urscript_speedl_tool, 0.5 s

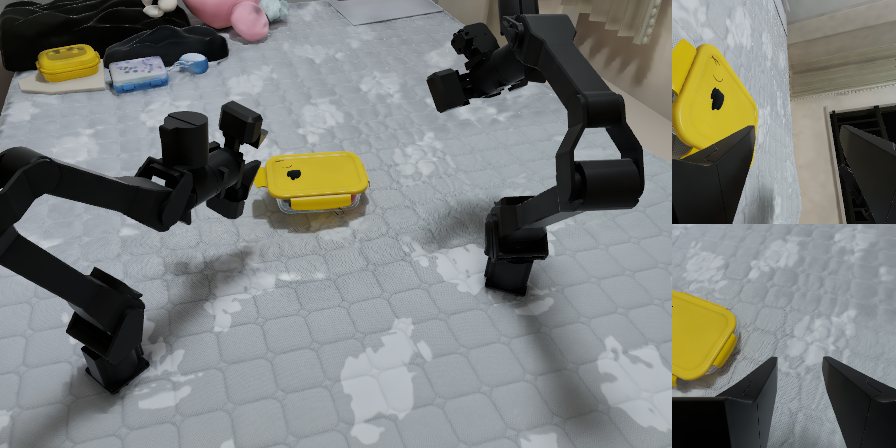R 207 450 923, -40 66 63, 85 1 53, 28. L -126 492 814, 46 17 87, 26 -96 5, 55. Camera 680, 0 62 78, 100 0 0

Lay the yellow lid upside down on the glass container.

speedl(in_tool([0.000, 0.000, 0.000, 0.00, 0.00, 0.00]), a=5) # right
rq_move(171) # right
speedl(in_tool([-0.001, 0.005, 0.002, -0.01, -0.01, 0.01]), a=5) # left
rq_move(86) # left
